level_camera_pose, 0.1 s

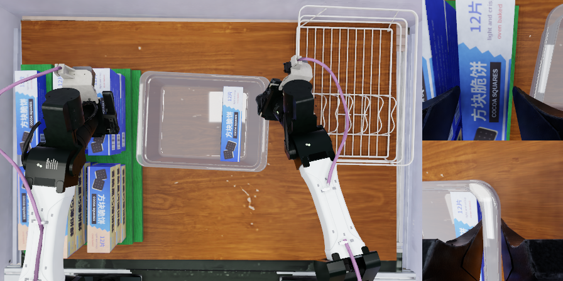R 138 867 99, -26 75 61, 93 36 -5, 17. L -267 793 54, -1 83 55, 100 0 1, 67. Camera 971, 0 100 -2, 100 0 0
R535717275474575561593536495017 L433698263499583555600500501067

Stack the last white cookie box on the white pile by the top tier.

R535717275474575561593536495000 L433699263498584555600501503068
